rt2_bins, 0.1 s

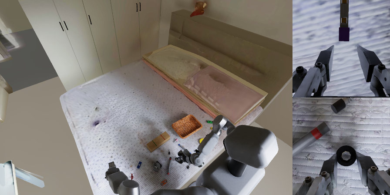R 342 -61 16, 48 9 -87, 17 -99 -1, 31. L 535 483 60, 26 -8 -96, -27 -96 0, 36. Camera 41 520 1495, 56 -40 -73, -58 -81 0

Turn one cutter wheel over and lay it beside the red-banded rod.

0 128 128 128 128 128 128 220 129 127 128 128 128 128 151
